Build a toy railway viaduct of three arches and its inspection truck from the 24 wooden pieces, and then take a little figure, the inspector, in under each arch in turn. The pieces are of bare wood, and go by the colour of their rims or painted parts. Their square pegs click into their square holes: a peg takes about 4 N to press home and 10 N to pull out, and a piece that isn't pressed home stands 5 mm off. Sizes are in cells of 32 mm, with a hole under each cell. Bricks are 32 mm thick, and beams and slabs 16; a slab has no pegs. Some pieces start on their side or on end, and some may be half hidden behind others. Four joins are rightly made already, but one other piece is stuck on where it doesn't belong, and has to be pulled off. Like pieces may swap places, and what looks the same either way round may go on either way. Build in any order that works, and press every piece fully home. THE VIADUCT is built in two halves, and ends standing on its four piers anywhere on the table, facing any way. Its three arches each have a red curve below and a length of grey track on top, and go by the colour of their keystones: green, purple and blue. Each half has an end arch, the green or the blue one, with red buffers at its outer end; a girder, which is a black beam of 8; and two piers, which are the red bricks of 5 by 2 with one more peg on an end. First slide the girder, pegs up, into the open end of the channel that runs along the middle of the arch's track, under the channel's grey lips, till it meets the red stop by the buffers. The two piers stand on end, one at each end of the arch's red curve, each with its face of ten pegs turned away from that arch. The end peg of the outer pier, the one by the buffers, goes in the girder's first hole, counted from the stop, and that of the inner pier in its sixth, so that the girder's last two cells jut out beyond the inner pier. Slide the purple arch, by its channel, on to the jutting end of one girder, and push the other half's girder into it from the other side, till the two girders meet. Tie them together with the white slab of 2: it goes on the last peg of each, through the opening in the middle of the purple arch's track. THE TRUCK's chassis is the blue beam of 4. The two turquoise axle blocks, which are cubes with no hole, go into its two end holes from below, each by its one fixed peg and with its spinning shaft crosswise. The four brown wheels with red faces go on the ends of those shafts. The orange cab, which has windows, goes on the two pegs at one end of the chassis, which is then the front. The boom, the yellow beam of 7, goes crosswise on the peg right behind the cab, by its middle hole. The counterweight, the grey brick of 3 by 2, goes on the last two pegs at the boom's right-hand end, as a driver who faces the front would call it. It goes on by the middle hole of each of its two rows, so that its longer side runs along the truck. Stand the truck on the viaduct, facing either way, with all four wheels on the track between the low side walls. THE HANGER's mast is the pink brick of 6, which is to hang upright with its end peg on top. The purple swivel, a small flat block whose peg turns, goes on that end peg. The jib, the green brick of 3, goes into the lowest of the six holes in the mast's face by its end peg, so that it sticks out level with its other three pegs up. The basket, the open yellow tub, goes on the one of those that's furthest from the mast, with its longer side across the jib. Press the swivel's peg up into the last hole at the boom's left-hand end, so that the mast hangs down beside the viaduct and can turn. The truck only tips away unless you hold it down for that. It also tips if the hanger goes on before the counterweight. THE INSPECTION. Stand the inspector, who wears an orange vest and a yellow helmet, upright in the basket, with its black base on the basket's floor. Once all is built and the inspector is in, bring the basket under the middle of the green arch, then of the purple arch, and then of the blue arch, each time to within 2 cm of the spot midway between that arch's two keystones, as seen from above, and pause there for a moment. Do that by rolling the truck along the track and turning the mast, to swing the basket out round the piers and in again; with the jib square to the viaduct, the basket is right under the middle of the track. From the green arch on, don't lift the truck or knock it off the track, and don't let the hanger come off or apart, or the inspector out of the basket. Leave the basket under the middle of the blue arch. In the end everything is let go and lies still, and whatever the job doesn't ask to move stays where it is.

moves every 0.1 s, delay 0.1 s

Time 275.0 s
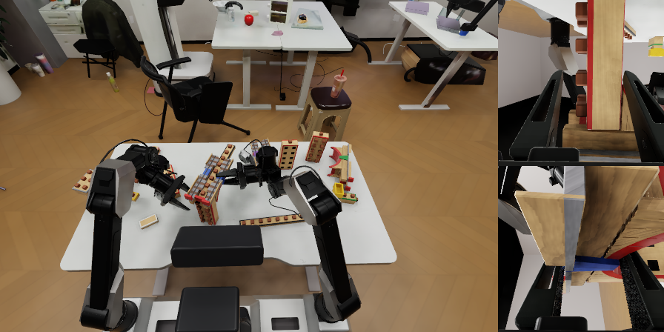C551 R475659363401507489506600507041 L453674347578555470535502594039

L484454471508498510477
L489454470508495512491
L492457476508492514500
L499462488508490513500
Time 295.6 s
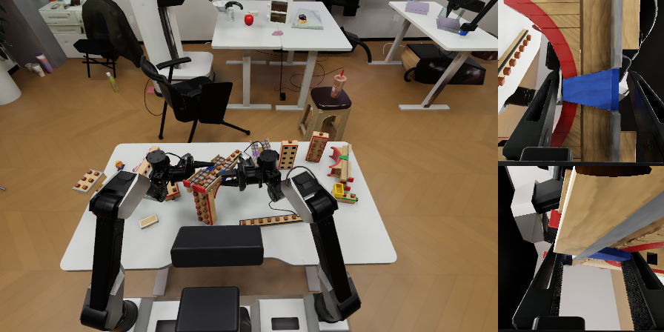C551 R475660363401502489502600499043 L472663374599502513499403525055

L492499500
L491499500
L490499500
L495499500
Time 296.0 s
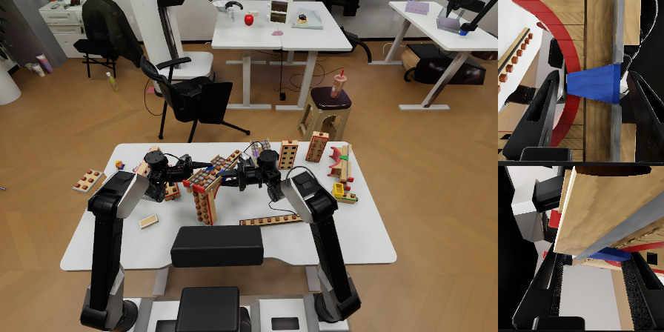C551 R475660363401502489502600498043 L470663373599502513499403526055

L500500501
hold
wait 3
L503499500
L506500500
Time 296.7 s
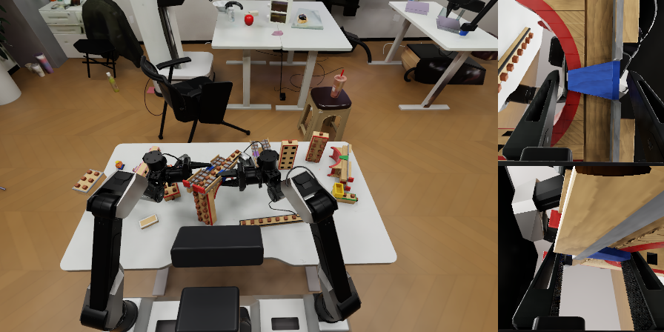C551 R475660363401502489502600499043 L469663373599502514499403525055

L508501500
L507501499
L504501500499500500460
L501501500499500500460
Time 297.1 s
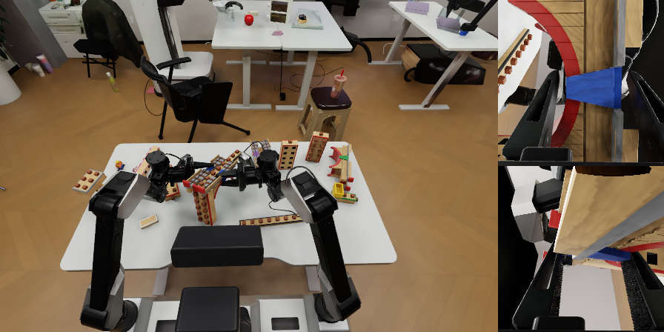C551 R475660363401502488502600498043 L472663374599502514498403525052

L501501500499501500460
L501501500499501500460
L501501500499500500460
hold
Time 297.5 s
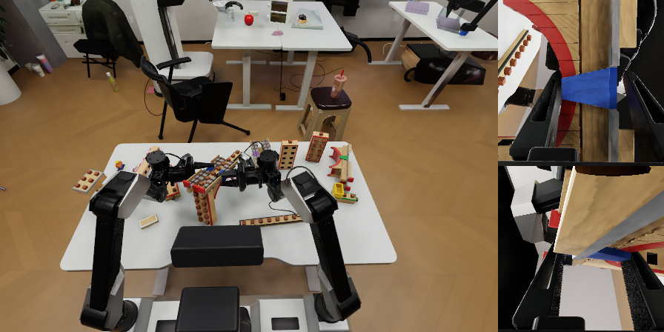C551 R475661363401502489503600498043 L472663374599502514498403524049

hold
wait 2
L500501499499500500514
L500501499500500500506
hold
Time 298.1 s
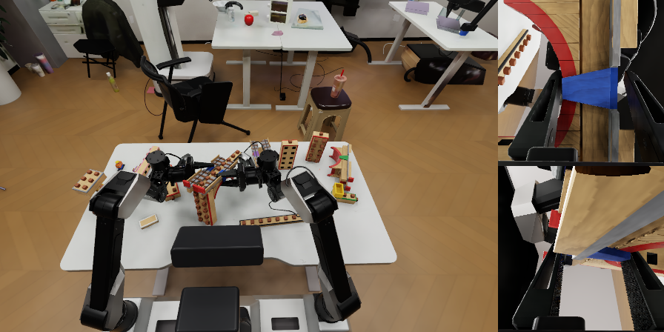C551 R475660363401502489502600498043 L472663374599502514498403526054

hold
hold
hold
hold
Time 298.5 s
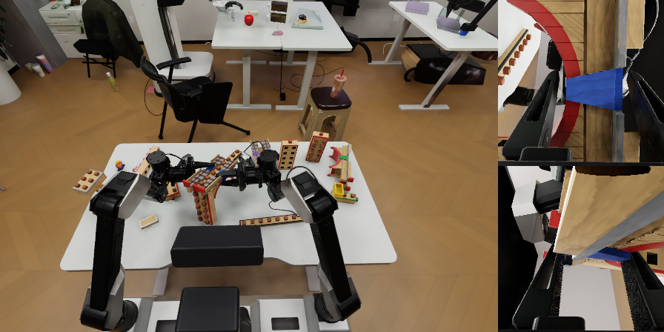C551 R475660363401502489502600499043 L472663374599502514498403525056

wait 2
L496499500
L493499500
L492499500
L491499500
L491499500
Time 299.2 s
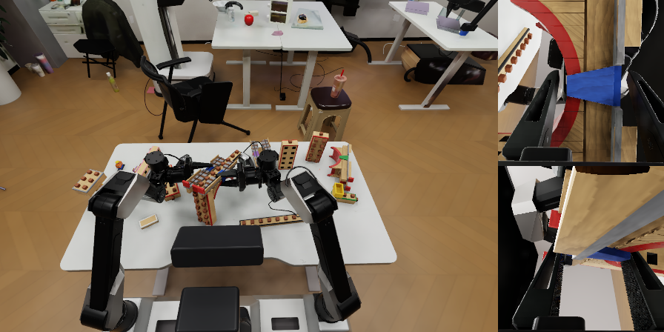C551 R475660362401502488502600498043 L470663373599502514498403526055

L496499501
L501499501
L502499500
hold
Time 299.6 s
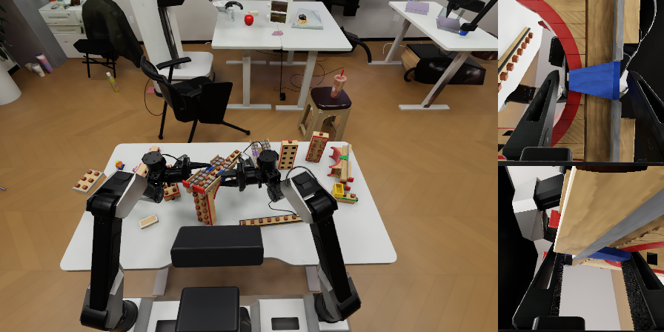C551 R475660362401502488502600499043 L469663373599502514498403526055

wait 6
L502500500500502500500
L503500501
L504500501500503500500
L504501500499504499500
L503501500
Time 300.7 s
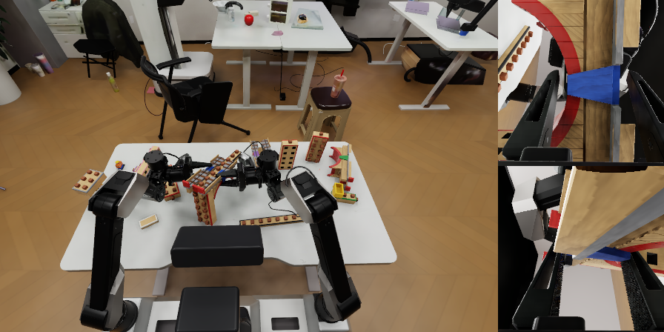C551 R475660362401502488502600499043 L470663374599502511499403526055

hold
hold
L500498499
L500498499
hold
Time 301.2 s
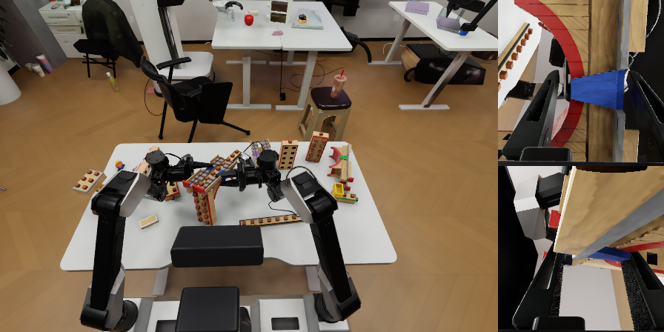C551 R475660362401502488502600499043 L471664374600501510499404526055

hold
L500499500500500500460
L500500500500500500460
L500500500500500500460
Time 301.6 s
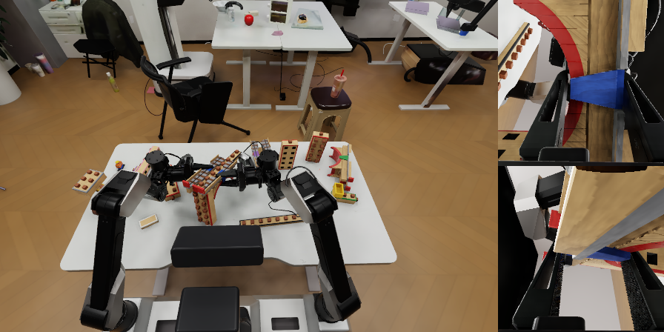C551 R475660362401502488502600499043 L471664374600501509499404526040

L500500500500500500463
L500500500500500500463
L500500500500500500463
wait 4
R500500500500500500519
R500500500500500500519
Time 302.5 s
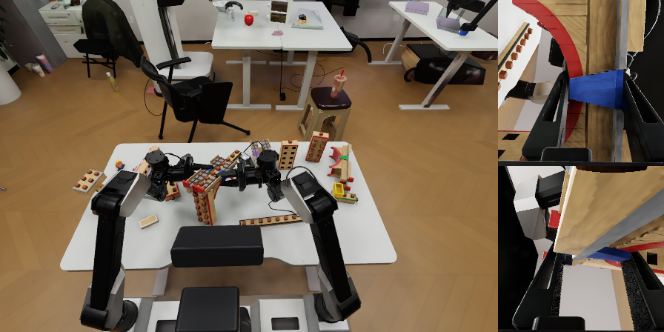C551 R475660362401502488502600499043 L471664374600501509499403526039

R500500500500500500516
R500504500
R500504500 L499498500
R500504500 L499498500
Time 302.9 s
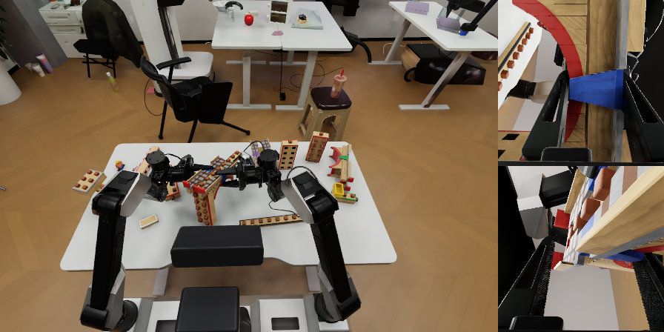C551 R475659362401502489502600500060 L471665374600501509499404527039

R500504500 L499498500
R509504501 L500498500
R516504502 L500498500
R519502503 L500498500
R511501501 L500498500
R509501500 L500498500
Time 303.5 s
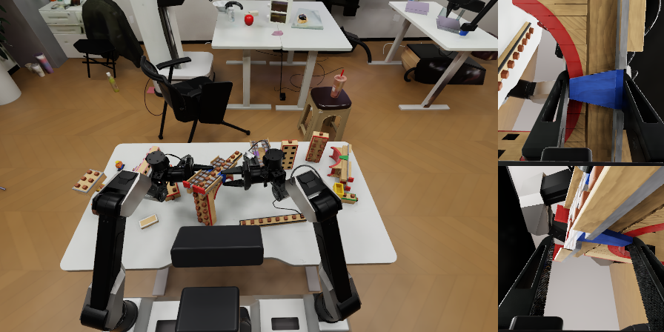C551 R480659364401502489502600500061 L471665374600501509499404527039

R509502500
R510501501
R509501501
R508502501
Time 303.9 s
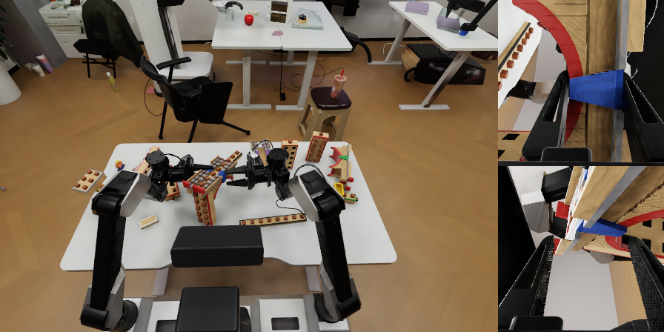C551 R483659364401502489502600500061 L471664374600501509499404527039

R508502501
R508502500
R505502500
R502502499
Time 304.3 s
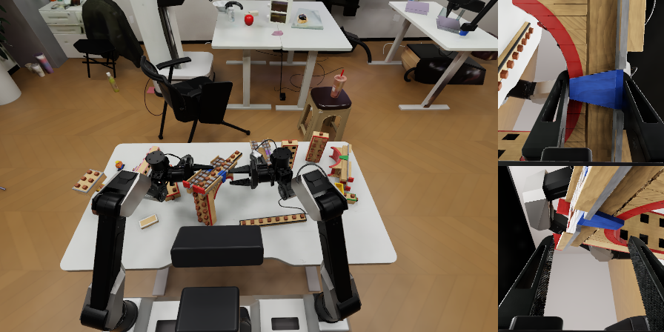C551 R486659364401501489501600500061 L471664374600501509499404527039

R500502499
R500502499
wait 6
R502501502501501498525
R504502504502502497525
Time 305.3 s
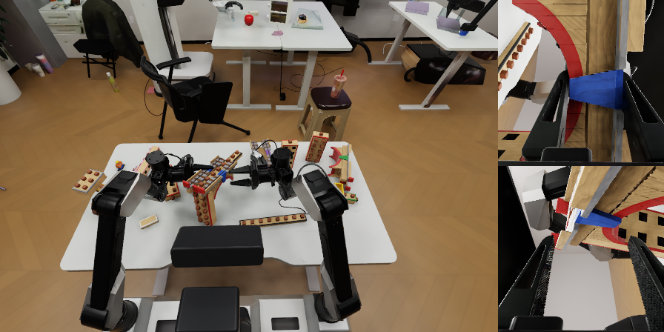C551 R486660364401502489502600500066 L471664374600501509499404527039

R509499507503504495513 L500496500
R512499509505506493500 L500493500
R515499511505507491500 L500489500
R517499512507507489500 L500487499
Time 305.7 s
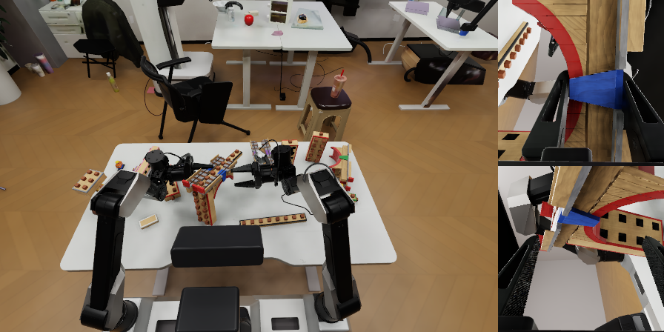C551 R489662366401511494511599505084 L471662374600501509499403526039

R520500513508509488500 L499486500
R522500514508510487500 L497486502500499501490
R523501514509509486500 L493488506502497501490
R523501515509509486500 L488489510503496501490
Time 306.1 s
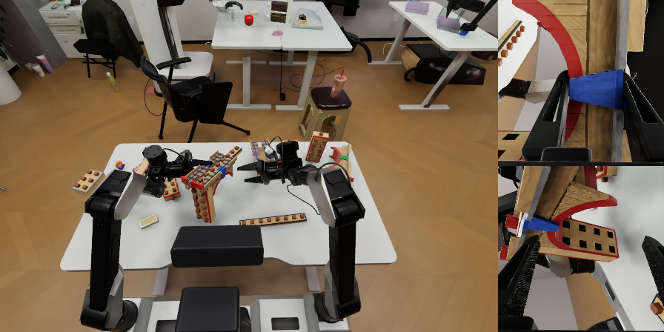C551 R497664371405529508530594515084 L471657374600502510499403525039

R523501515509510486500 L484492514504494501490
R523502514509510486500 L483494516504493500490
R523501514509509486500 L483495516504494500490
R523501514510509486500 L483496516505494501490
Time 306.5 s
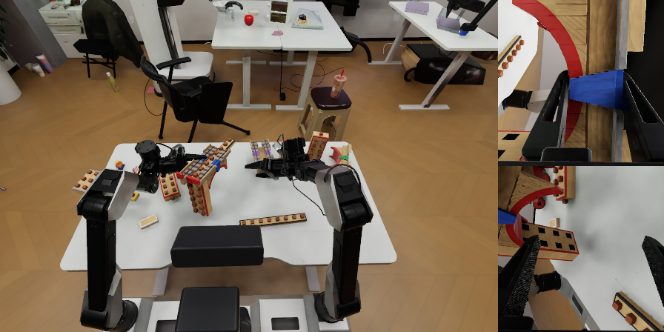C551 R506666377415545525551583522084 L465654378599502517499402519039

R523501515510509486500 L482496517505494501490
R523502513510509487500 L482496517504494501490
R523503513509510487500 L482495517505494501490
R523503513509510486500 L482496517504493501490
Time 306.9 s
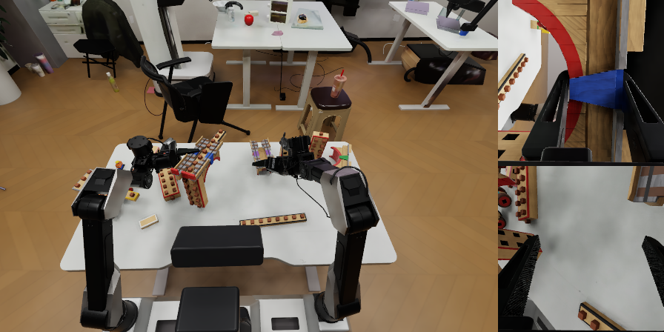C551 R515668383429556543569568526084 L458651384597502524499401511039

R523502513510509486500 L482497517504493500490
R523502513510509486500 L482497516504494500490
R524503513509509486500 L484498514504495501490
R523502513509509486500 L486498513504495501490
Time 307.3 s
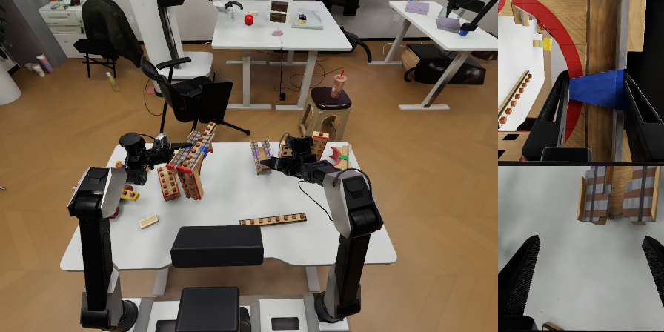C551 R524669389448561560584548524085 L452649390595500532499400504039

R523502513510509487500 L492499508502497500490
R522502512510509487500 L497501504
R523504512509509486500 L499502502
R522503512509509486500 L499502501
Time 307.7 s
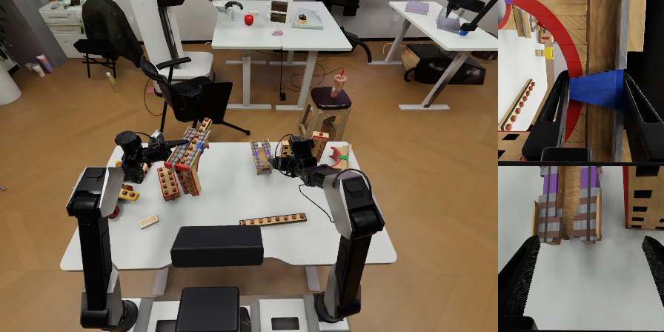C551 R534670395469559574595527518085 L449649392594500535499400501039

R512502507505505492500
R510504506504504494500
R513503508506506492500
R513504507505506492500
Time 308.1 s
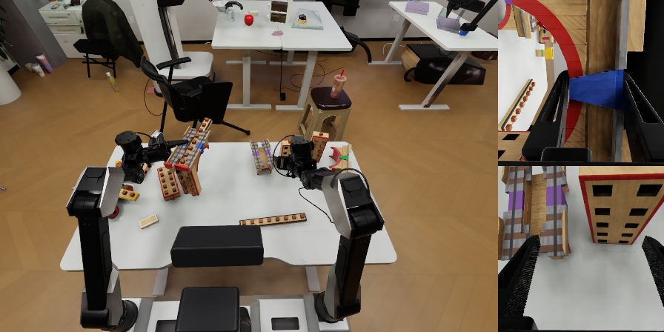C551 R540670399484554582599513511085 L449649392594500535499400501039

R506504504503503495500
R503504505502502497500
R503504506502501497500
R503504507502501497500
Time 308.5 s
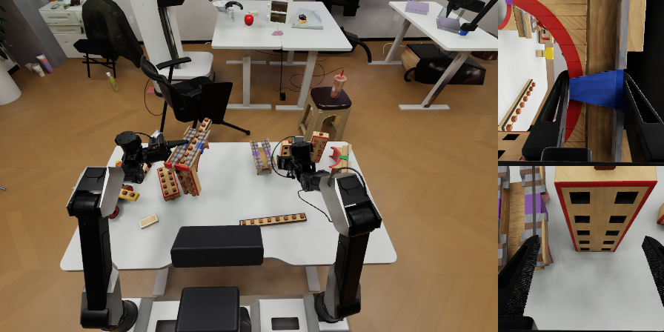C551 R543671401492551586600505507085 L449649392594500535499400501039

R504504507502502498500
R504504507501502498500
R504504507501502497500
R504502505
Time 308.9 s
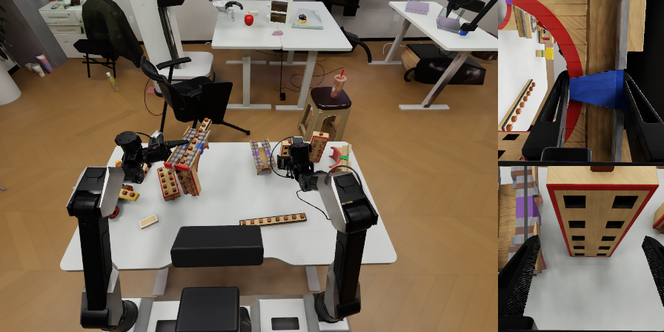C551 R544673403495550586600502505085 L449649392594500535499400501039

R502500503
R501498502
R501498502
R501499502
R501499502
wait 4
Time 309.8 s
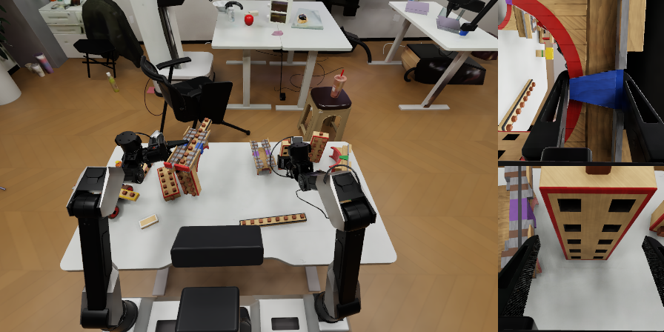C551 R545673404496549587600500504085 L449649392594500535499400501039

R500502505
R500505511
R500509516
R500510516
R500509513
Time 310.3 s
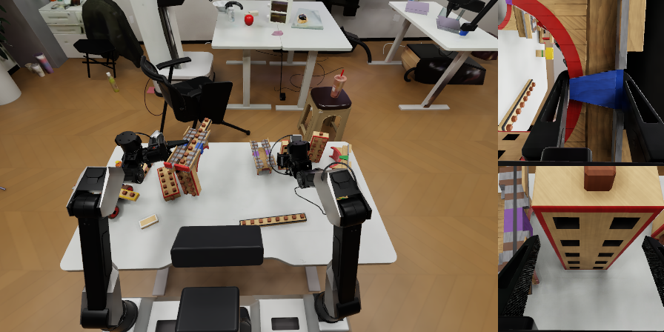C551 R545675409497549587600500504085 L449649392594500535499400501039

R500506510
R499505509
R499505508
R499506506
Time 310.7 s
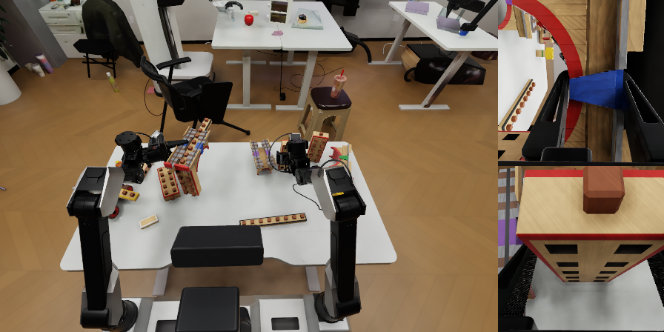C551 R545677413497549587600500503085 L449649392594500535499400501039

R500504504
R500503505
R499503506
R499504505
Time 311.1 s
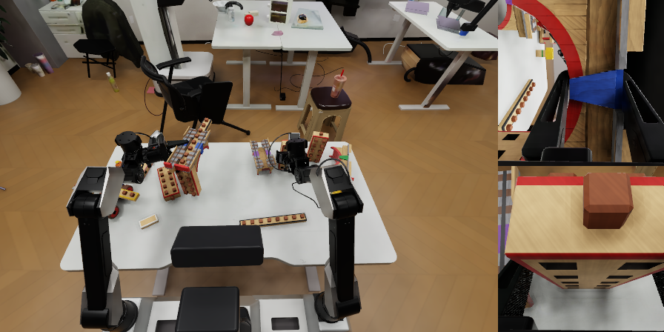C551 R545679415497549587600500503085 L449649392594500535499400501039

R499503502500500500460
R499501500500500500460
R499501499500499500460
R499501499500499500460
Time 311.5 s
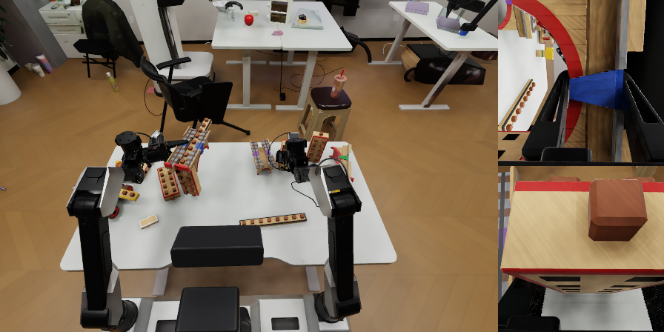C551 R544679416497549587600500504063 L449649392594500535499400501039

R500500499500500500460
R500500499500500500460
hold
hold
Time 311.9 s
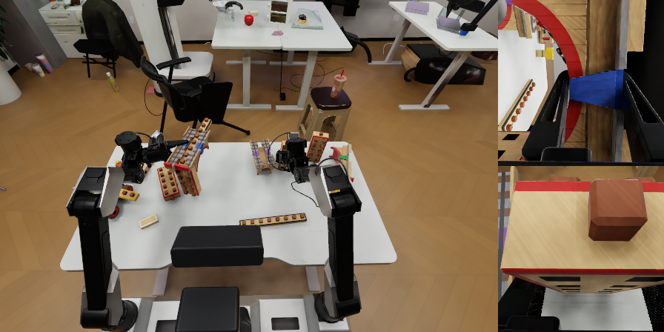C551 R544679416497548587600500504063 L449649392594500535499400501039

hold
hold
R500492500
R500483500
R498475488500502500490
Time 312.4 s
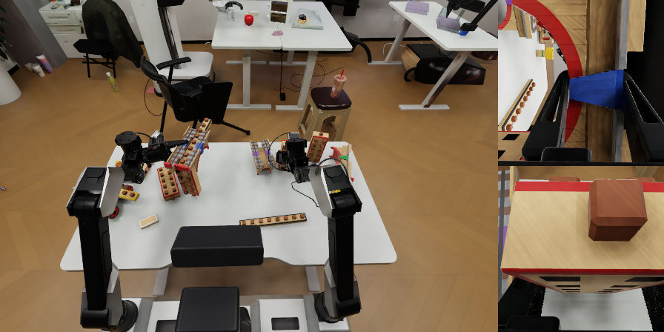C551 R545679415497550586600500504063 L449649392594500535499400501039

R495467477501503501490
R492470468501503501490
R492480465501503500490
R494489463500504500490
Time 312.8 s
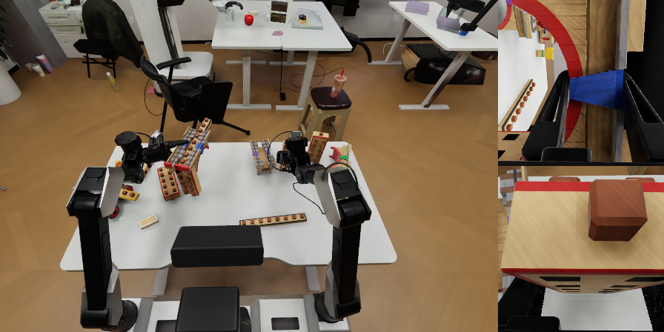C551 R544672406501552586600499499063 L449649392594500535499400501039

R495491463500504500490
R494487463500505500490
R494486463501505500490
R489476461503508500490
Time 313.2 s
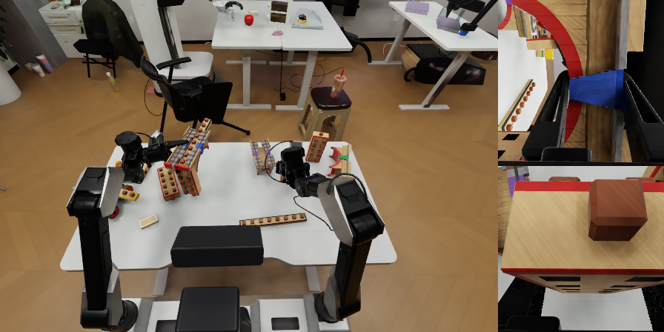C551 R544670391509554584600498491063 L449649392594500535499400501039

R485467458505512501490
R473460462507512502490
R466459466507512502490
R462471474505508500490
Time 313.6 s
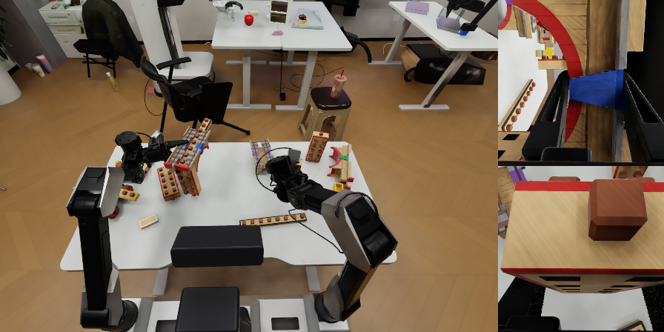C551 R538659373528550582595500468063 L449649392594500535499400501039

R461482480503505499490
R469492486501504499490
R467499497501503499490
R465503505501504500490
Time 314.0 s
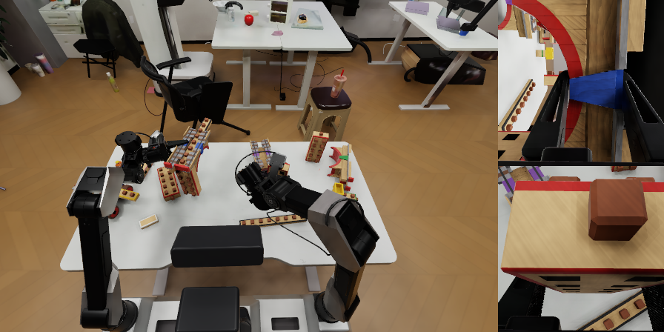C551 R527655366535548581592499461063 L449649392594500535499400501039

R465506509501504500490
R467512513500504499490
R470515516501504500490
R471517518501504501490
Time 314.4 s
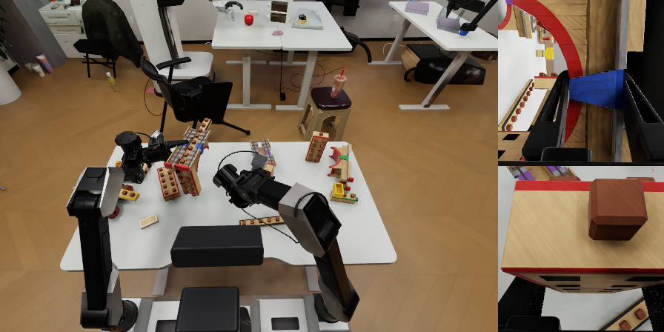C551 R516659369540548578589499455063 L449649392594500535499400501039

R474522517500503501490
R478522515501503501490
R483519512501503501490
R488511508
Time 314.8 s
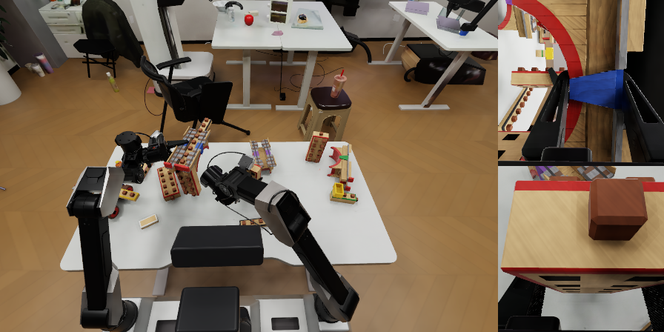C551 R507669375544549575587499451063 L449649392594500535499400501039

R493509505
R496508502
R497509501
R498509501
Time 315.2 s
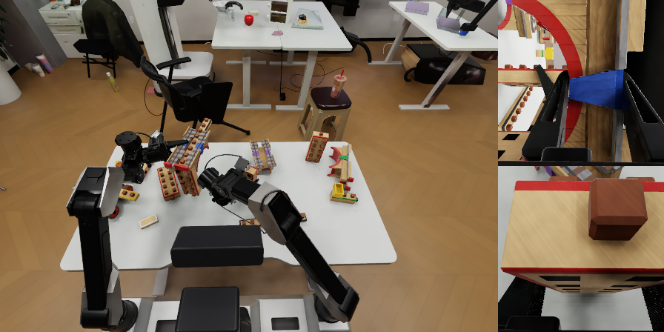C551 R505674377544549575587499450063 L449649392594500535499400501039

R498505501
R499503500
R499503500
R499503500
